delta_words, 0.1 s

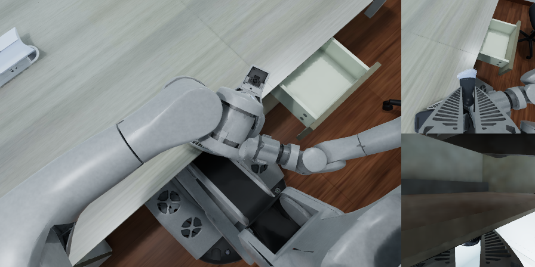R -17 794 232, -96 -7 26, -26 0 -97, 58. L 109 687 250, 20 91 37, 89 -1 -46, 24. Camera 816, 0 96 27, 100 0 0

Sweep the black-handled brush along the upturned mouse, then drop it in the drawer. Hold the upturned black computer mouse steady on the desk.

R right 2 down 6 near 1 tipright 1 close 40 L right 68 down 11 away 30 tipaway 4 cw 5 tipright 3 close 24
